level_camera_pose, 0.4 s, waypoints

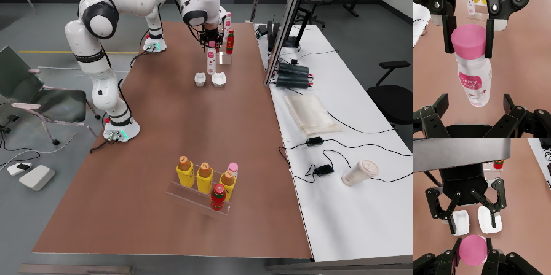R 35 548 1115, 7 85 52, 99 0 -14, 39. L 33 621 1158, 0 72 -70, -100 2 1, 82. Camera 930, 0 80 59, 100 0 0
R509637529507585552599500486039 L508655540500572430400502501082

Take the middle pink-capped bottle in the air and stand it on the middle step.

R509637529508585552599500485000 L509655528500571430400500500082
